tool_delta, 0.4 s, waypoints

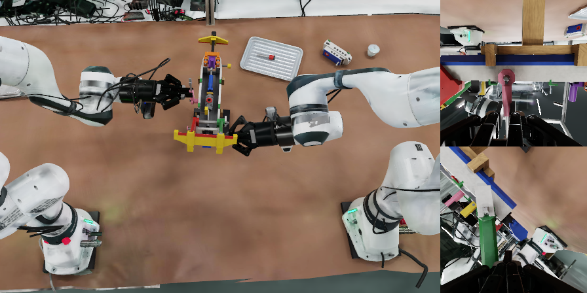R 8 936 472, -94 34 5, 20 67 -71, 0. L -99 933 643, 100 -1 -5, 5 0 100, 14. Camera 1221, 0 90 43, 100 0 0

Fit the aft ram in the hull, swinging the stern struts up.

R496502504499499499500 L500500500500500500487
